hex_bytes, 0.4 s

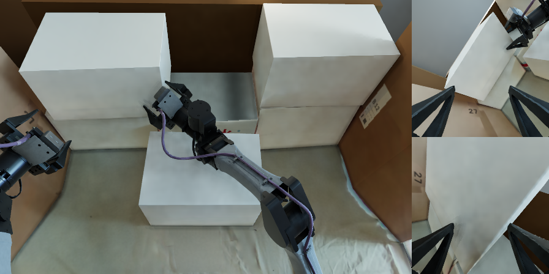R -131 637 527, -73 -2 69, 64 -39 66, 90. L -343 533 341, 33 22 92, 56 74 -38, 90. Camera 941, 1 85 52, 100 -2 0

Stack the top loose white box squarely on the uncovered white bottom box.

82A7909A581E8487F8000800800800800800800000
